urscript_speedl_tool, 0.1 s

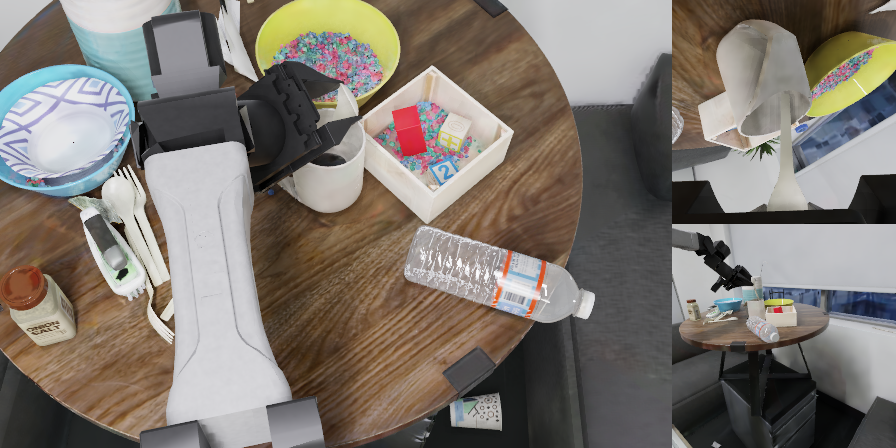R 9 573 449, 48 67 57, -46 -36 81, 33. Camera 761, 0 87 49, 100 0 0

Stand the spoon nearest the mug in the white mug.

speedl(in_tool([0.017, -0.007, 0.020, 0.03, -0.01, -0.03]), a=5)
rq_move(255)
